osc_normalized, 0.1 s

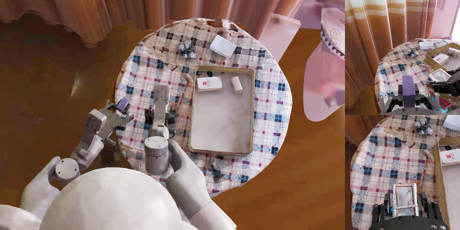R 431 57 117, 69 12 -71, 18 -98 0, 56. L 407 165 159, 91 -33 -25, -34 -94 0, 18. Camera 73 -50 1295, 28 6 -96, 20 -98 0

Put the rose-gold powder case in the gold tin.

[0.000, 0.000, 0.000, 0.000, 0.000, 0.000, -0.23, 0.000, 0.000, 0.000, 0.000, 0.000, 0.000, 0.68]
